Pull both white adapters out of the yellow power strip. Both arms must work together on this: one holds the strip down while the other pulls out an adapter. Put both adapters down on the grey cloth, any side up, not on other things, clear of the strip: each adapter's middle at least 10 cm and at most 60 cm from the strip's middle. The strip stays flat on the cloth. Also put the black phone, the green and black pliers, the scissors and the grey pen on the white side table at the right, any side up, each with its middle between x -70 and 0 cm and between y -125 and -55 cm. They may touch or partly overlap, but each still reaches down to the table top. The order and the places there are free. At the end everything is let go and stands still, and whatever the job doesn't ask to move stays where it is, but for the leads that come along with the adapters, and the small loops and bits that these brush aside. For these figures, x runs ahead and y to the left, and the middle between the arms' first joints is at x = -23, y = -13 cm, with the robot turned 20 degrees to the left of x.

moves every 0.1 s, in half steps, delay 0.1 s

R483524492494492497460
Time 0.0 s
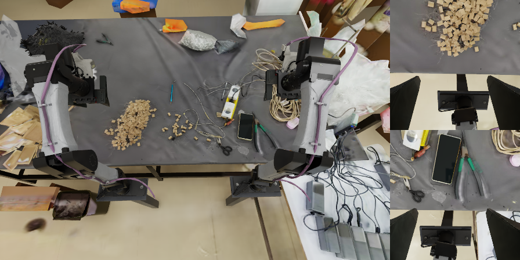C563 R579649360498588548600502502087 L404654356498590544600501503087

R464546486489484495460
R454556481487480493470
R453554477489478491491
R455552475491478489495
R457550477491480489500
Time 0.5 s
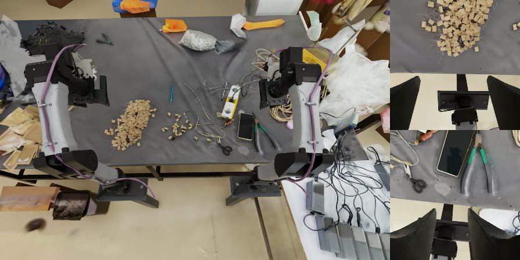C563 R571661357493593537599501514039 L404654356498590544600501503087

R457552479491480489500
R457556479491480491500
R459554479491482491500
R457554479491482491500
R455554479491482491500
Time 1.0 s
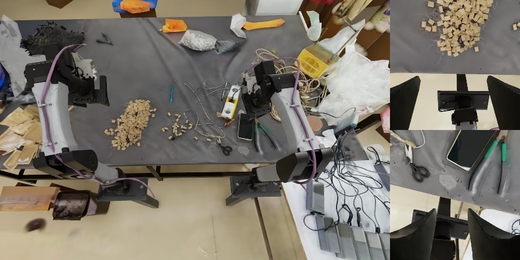C563 R560675352493596525595498531039 L404654356498590544600501503087

R455554479491482491500
R458556481489482491500
R456562483487482491500
R456564483485484492500
R454566481485482490500
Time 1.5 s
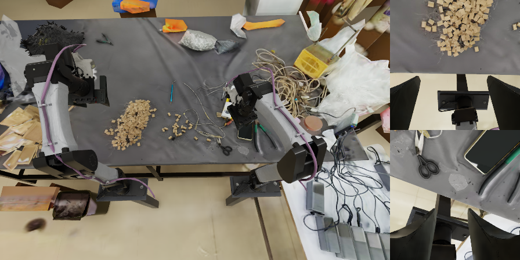C563 R550687347494599516588498547039 L404654356498590544600501503087

R454566481487482491500
R456564481487482491500
R458568481485484492500
R460570483485482492500
R464568482485484492500
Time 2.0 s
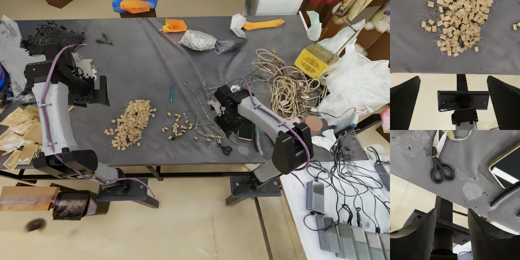C563 R540701343498600504580499560039 L404654356498590544600501503087

R474546485489488493500
R483540490494494497500
R487538495
R489540493
R491536491
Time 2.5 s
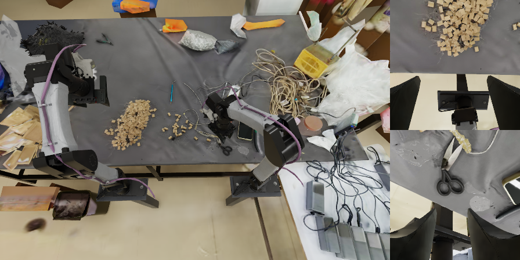C563 R536711341501600499576499566039 L404654356498590544600501503087

R491530493498498498500
R493526495
R493522495
R493522495
R493522495
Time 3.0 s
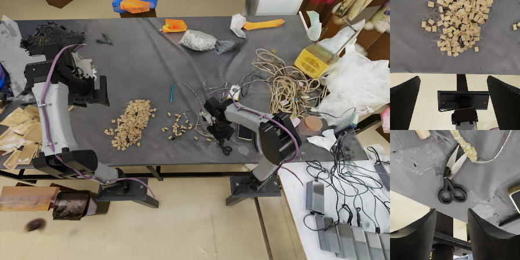C563 R535716341502600499575499566039 L404654356498590544600501503087

R493522495
R495516494
R495510494
R496506496
R496506496
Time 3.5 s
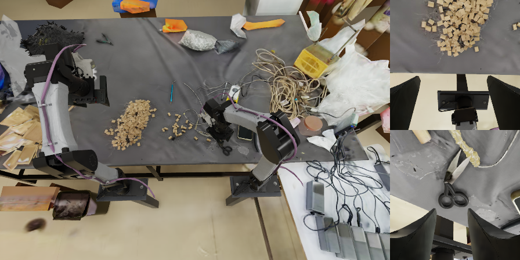C563 R535718340502600498575499567039 L404654356498590544600501503087

R496506496
R496506496
R496506496
R496506496
R496504496
R498504498
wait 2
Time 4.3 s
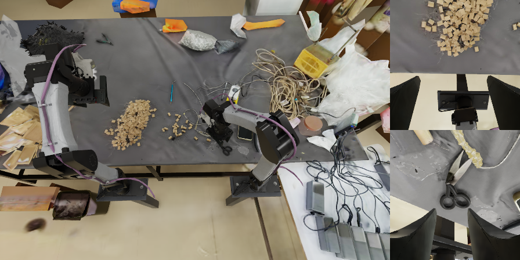C563 R534719340502600498575499566039 L404654356498590544600501503087

hold
R500506498
R500512496498502500500
R499512494
R499514494
R498514496500502500500
R498512496
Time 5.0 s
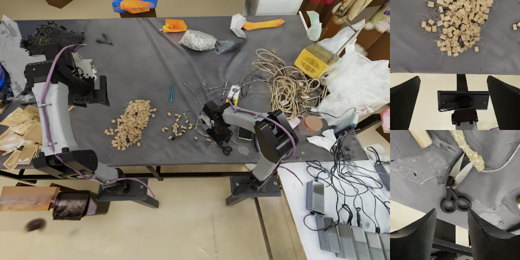C563 R534721340502600498575499566039 L404654356498590544600501503087

R500512496
R500514498
R500514498
R500514498
R500514498
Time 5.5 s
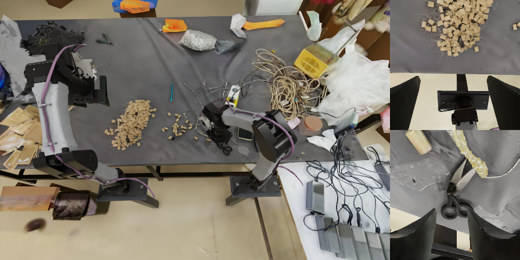C563 R534724339502600498576499565039 L404654356498590544600501503087

R500512498
R500514498
R500514500
R500514498
R500514498
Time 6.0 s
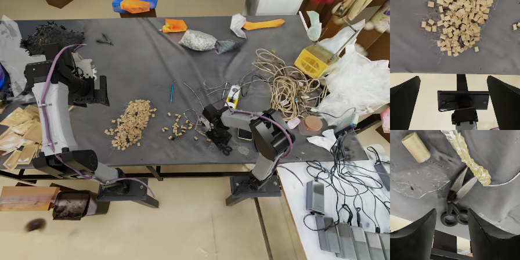C563 R534727339502600498576499565039 L404654356498590544600501503087

R500514500
R500514498
R502514498
R500500500
hold
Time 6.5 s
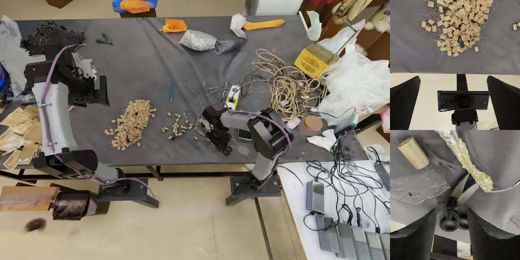C563 R534729339502600498576499565039 L404654356498590544600501503087

R500498500
R500496500
R500494500
R500492502
R500490502
R498492504
R498492504502500502461
R498492504502500502461
R498492502500500500484
R500492502500500500485
R498492504502500502485
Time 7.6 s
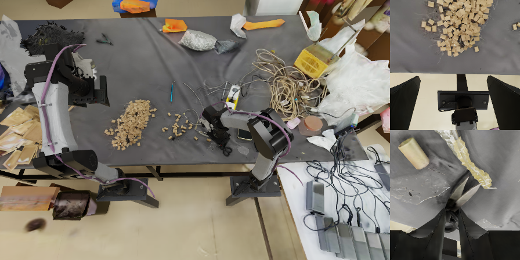C563 R534729339502600498576500565016 L404654356498590544600501503087

R498492504502500502485
R510482485
R523472469
R522442467
R515416476
R503398492507500505490
R494388505509500507490
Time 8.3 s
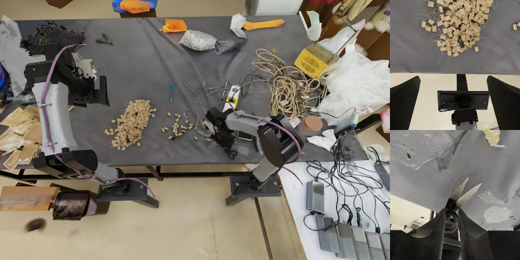C563 R540722331505600494576500565016 L404654356498590544600501503087

R484414520511500509490
R483446524513500511490
R488472516509500507490
R491476511507500505490
R491476511507500505490
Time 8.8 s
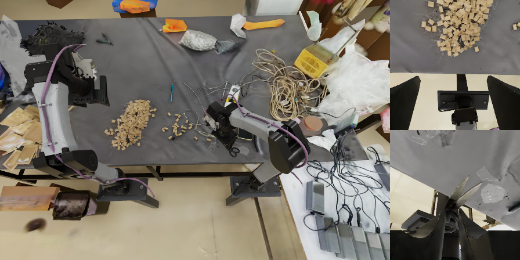C563 R539712332504600496576500565016 L404654356498590544600501503087

R491476511507500505490
R491476511507500505490
R491476511507500505490
R491480511507500505490
R493486509504500504490
R498492504
R500498502
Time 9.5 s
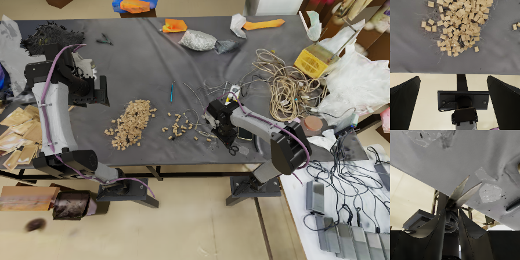C563 R538710333502600498576500565016 L404654356498590544600501503087

hold
hold
R522492518500506500490
R546486535502512500490
R562484547502514502490
R568482552502514502490
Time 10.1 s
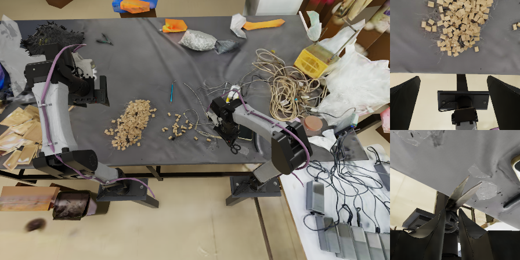C563 R542708336502600498580500560016 L404654356498590544600501503087

R570482552500510500490
R568484552500510500490
R570488550498508500490
R576494546496510498490
R573496542496510498490
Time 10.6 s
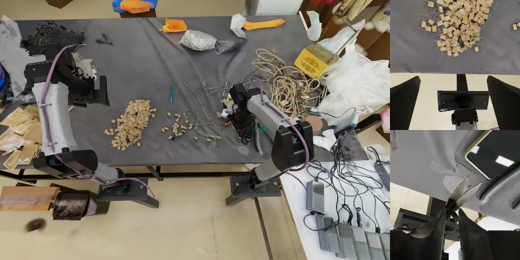C563 R556703347501600501587499549016 L404654356498590544600501503087

R578498533496510498490
R583500525494510499490
R585502518494512499490
R586506510494510501490
R589508500496512500490
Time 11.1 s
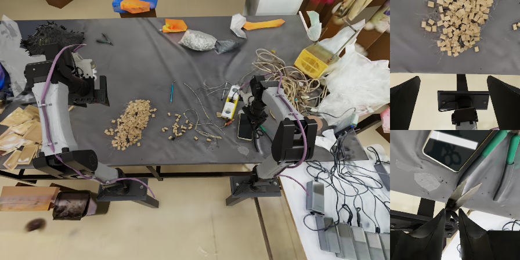C563 R572701353501600500593499537016 L404654356498590544600501503087

R586510492494510501490
R585510484494510501490
R586510480494510501490
R584510476494510501490
R581510470494510503490
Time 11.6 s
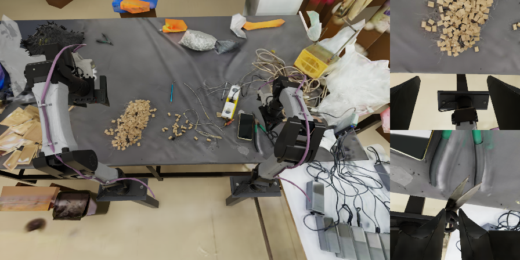C563 R589701351501600500597499524016 L404654356498590544600501503087

R580510465496510502490
R578510461496510502490
R573512453496510502490
R570512448496510502490
R564514444496510502490
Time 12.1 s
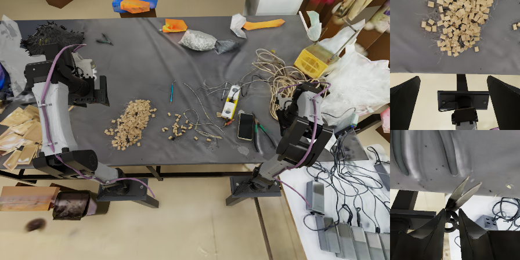C563 R606701344501600500599499512016 L404654356498590544600501503087

R552516432496512504490
R541520419496512504490
R530520414496512504490
R514522412496512504490
R504526411498512504490
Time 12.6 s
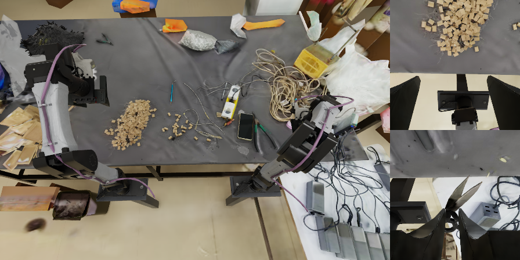C563 R616701331501600498600499498016 L404654356498590544600501503087

R498528412498512504490
R494528412498512504490
R490530411498512504490
R488530413498510504490
R486540417498510504490
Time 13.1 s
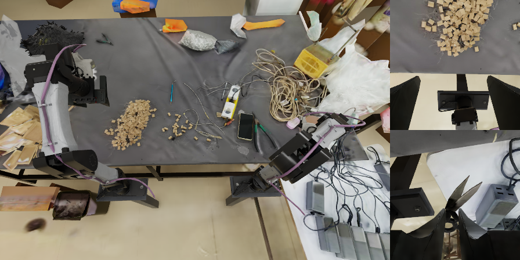C563 R617704313500600498599499485016 L404654356498590544600501503087

R487550419498510504490
R485552425499508506490
R486568447499502506490
R488584469499496506490
R481592478497496508490
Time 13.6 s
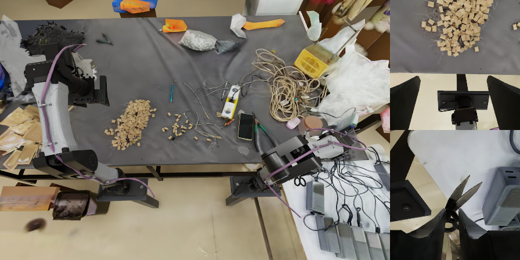C563 R617712300503600499597497475016 L404654356498590544600501503087

R476598481497496512490
R474602483497498512490
R474580485497498512490
R470560485496498515490
R476550487497498510490
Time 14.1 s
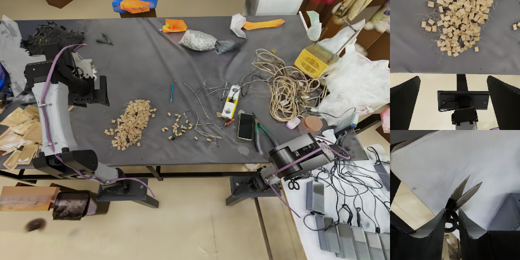C563 R617727299503600499597497477016 L404654356498590544600501503087

R477540489497498510517
R472530487497498510517
R474524487497498510514
R476522487497498510500
R477522489497498510500
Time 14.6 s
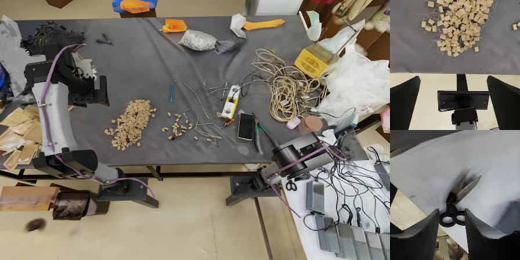C563 R617730299503600499597497477032 L404654356498590544600501503087

R477522489499498508500
R476498485499500508500
R476474481499500508500
R481454478499498506500
R502442486
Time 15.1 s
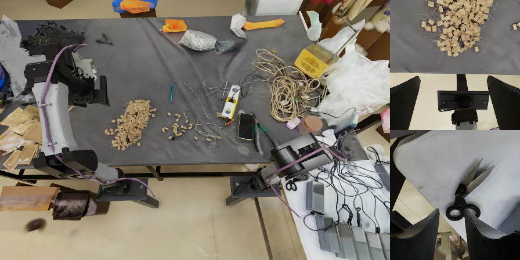C563 R614728297498600497597501476032 L404654356498590544600501503087

R509462491
R507486495
R499502494
R497504494
R497504494
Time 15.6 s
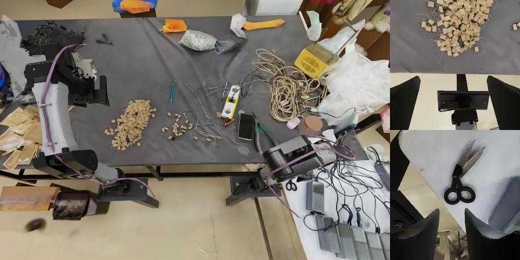C563 R615721297501600498597499477032 L404654356497590544600501503087

R497504494
R497504494
R497504494
R497504494
R496504496
R496504498
R496504498
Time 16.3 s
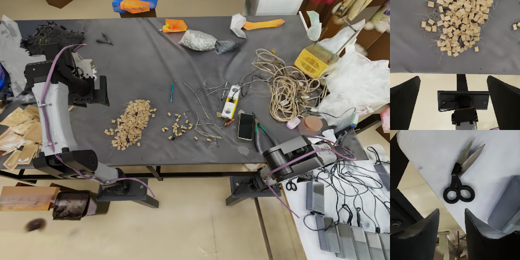C563 R615721296500600498597499478032 L404654356497590544600501503087

R496502498
R496504498
R496504500
R498504500
R496504500
R498504500
R498504500
R496504500
R498504500
R498504500
R498504500
R496504500
R498504500
R501462510
R504420520
R524420548512494497500
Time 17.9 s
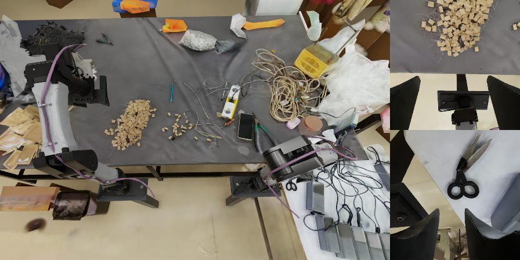C563 R613718296496600497597503478032 L404654356497590544600501503087

R535442573523486493500
R523466576524482499500
R516480583525480505505
R516488589525478507505
R519490592527478507500
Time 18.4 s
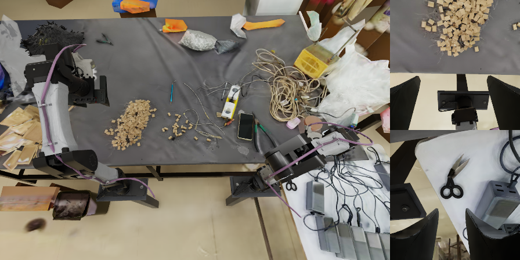C563 R620707307499600508599502487035 L404654356497590544600501503087

R513490597527476507500
R506490602529474507500
R501492599529474507500
R481496595529476507500
R462500593529476507500
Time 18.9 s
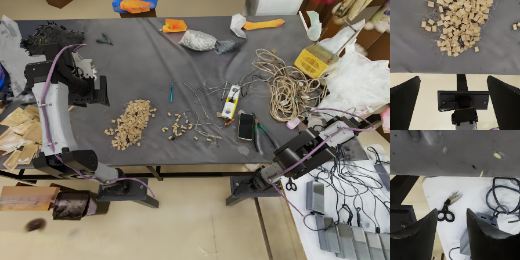C563 R622704324494597522600506503036 L404654356497590544600501503087

R448502589529476507500
R439506584527478507500
R429508579525480509500
R424510573523480511500
R424510571524482513500
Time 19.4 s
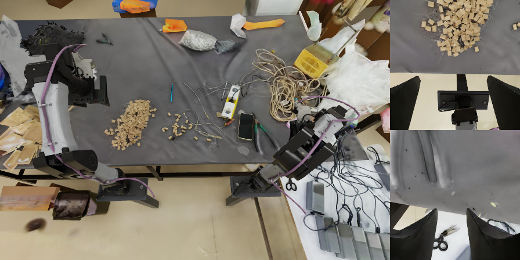C563 R615704341489592537598503522036 L404654356498590544600501503087

R421510569524482513500
R421510565524482513500
R419514566524480513500
R423516561522480514500
R426518553518482516500
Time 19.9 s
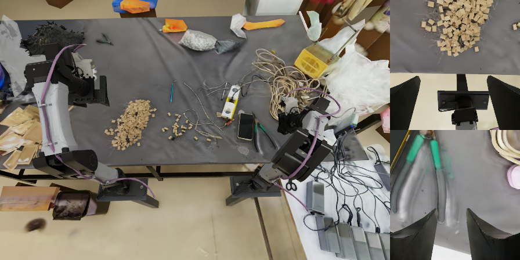C563 R605705356482585549593499537036 L404654356497590544600501503087

R439518533512488515500
R450532520506492515500
R459544511502496514500
R462548504497496512500
R462548500495496513500
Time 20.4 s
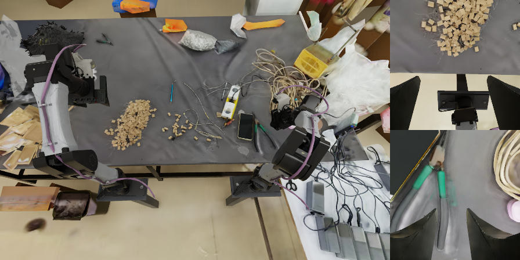C563 R599707364476579556590496543036 L404654356497590544600501503087

R466542500497496510500
R468538500497498510500
R470536497497498510500
R470536497495498511500
R469538495495496513500
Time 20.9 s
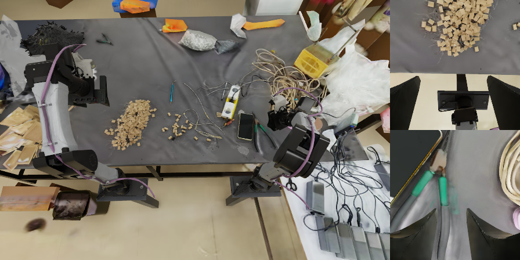C563 R597712366475578557590496544036 L404654356497590544600501503087

R469534495495496511500
R471528493495498511500
R473522493497498508500
R475520491497498508500
R475520491495498511500
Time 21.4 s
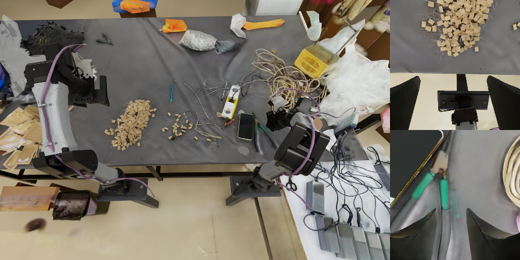C563 R597714366474578557589497545036 L404654356497590544600501503087

R475518493497498508500
R475518493497498508500
R475518493497498508500
R475518493495498509500
R475518493495498509500
R477518493497498508500
R477518493497498508500
R477518491495498509500
R477518491495498509500
R477518493497498508500
R477518493497498508500
R477518491495498509500
R477518491495498509500
R477518493497498508500
R477518493497498508500
R477518491495498509500
R477518491495498509500
R477518493497498508500
R477518493497498508500
R477518491495498509500
R477518491495498509500
R477518493497498508500
R477518493497498508500
R477518491495498509500
R477518491495498509500
R477518493497498508500
R477518493497498508500
R477518491495498509500
R477518491495498509500
R477518493497498508500
R477518493497498508500
R477518493495498509500
R477518491495498509500
R477518493497498508500
R477518493497498508500
R477518493497498508500
R477518491495498509500
R477518491495498509500
R479514492497500508500
R481514494497500508500
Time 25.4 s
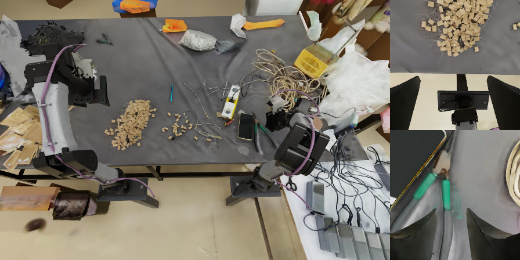C563 R596714366473578556589498545036 L404654356497590544600501503087

R481512494497500506500
R483512496497498506500
R485512496497498506500
R485510496499498506500
R485510496
R485510496
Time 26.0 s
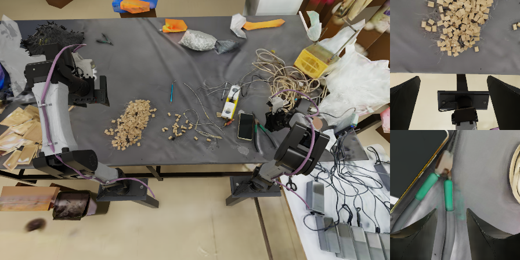C563 R595715366472578556589499545036 L404654356497590544600501503087

R487510495
R487510495
R483526490
R480544486
R478554482494498505500
R478556482495498507500
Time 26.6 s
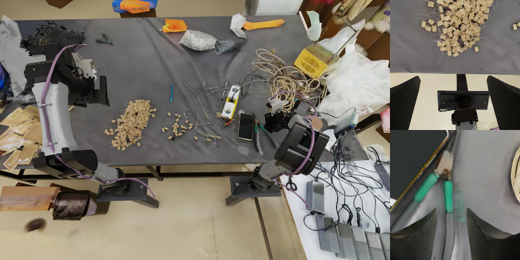C563 R595718365473577557589498545036 L404654356497590544600501503087

R481554488494498505500
R482552488494498505500
R483550490494498505500
R483550490494498505500
R482536488494498505464
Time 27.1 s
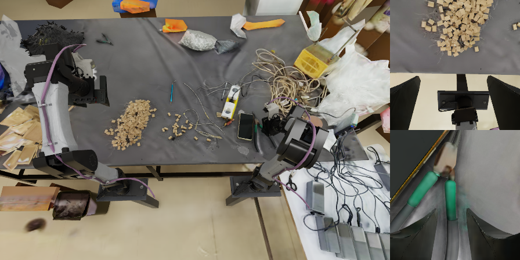C563 R594726365472578557589498546036 L404654356497590544600501503087

R482524488494500505464
R486520485494500505485
R486520485494500505488
R486520485494500505488
R486520485494500505488
R495502476494500505490
R506484465494500505490
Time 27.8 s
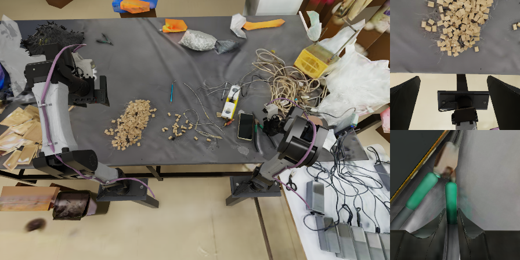C563 R594728365472577557589499546013 L404654356497590544600501503087

R509480453
R516478450
R516450464506498495490
R509424471508496497490
R507400487512494497490
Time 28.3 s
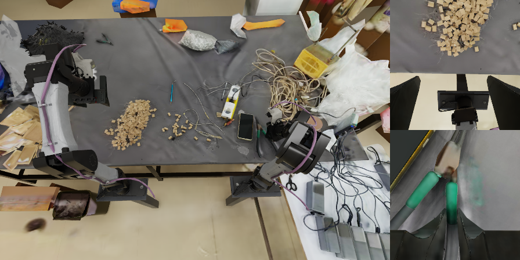C563 R595724354469581551589506544013 L404654356497590544600501503087

R517380508517496494490
R519406522519496492490
R515440524517496494490
R506470517512498499490
R504478514510498501490
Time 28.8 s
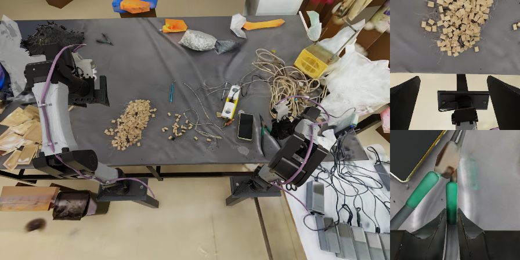C563 R596711352470580552589503546013 L404654356497590544600501503087

R504478514510500501490
R504478514510500501490
R504478514508500501490
R504478514510498499490
R504478514510498499490
R504478514508500501490
R504478514508500501490
R504478514508500501490
R504478514510500499490
R504478514510500499490
R504478514508500501490
R504478514508500501490
R504478514510500499490
R504478514510500499490
R504478514508500501490
R504478514508500501490
R504478514510500499490
R504478514510500501490
R504478514508500501490
R504478514508500501490
R504478514510500499490
R525474493510514499490
R547468472508528499490
R545470471508528499490
R544472465506532501490
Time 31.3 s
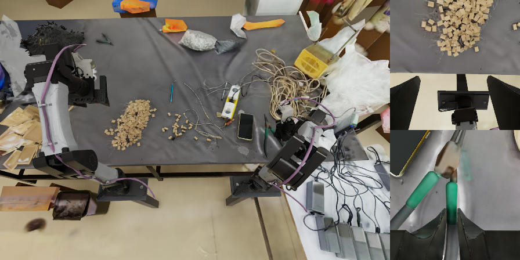C563 R601709349476580555592502538013 L404654356497590544600501503087

R547476456506536501490
R538478461504532504490
R538480459504532504490
R543482453504536504490
R540482461504532502490
